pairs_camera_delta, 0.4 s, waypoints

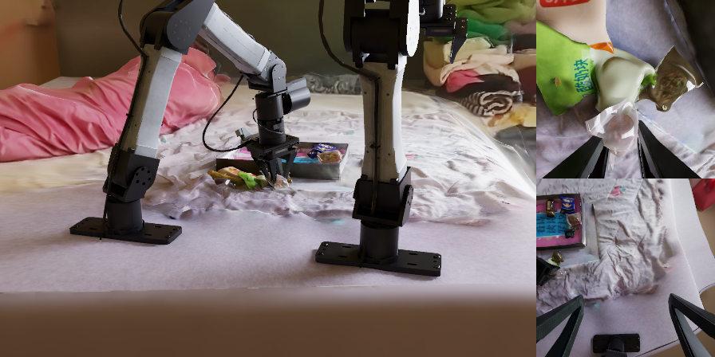R 294 -233 1130, 14 70 70, 96 7 -27, 98. L 19 0 1337, 10 93 36, 79 -30 54, 31. Camera 420, 0 -96 -29

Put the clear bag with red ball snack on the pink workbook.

R: position x=+0 y=+0 z=+0 rotation rx=+0.1 ry=+0.0 rz=+0.0 grip=+1 | L: position x=+8 y=-97 z=+22 rotation rx=+3.1 ry=-10.4 rz=-7.6 grip=-5
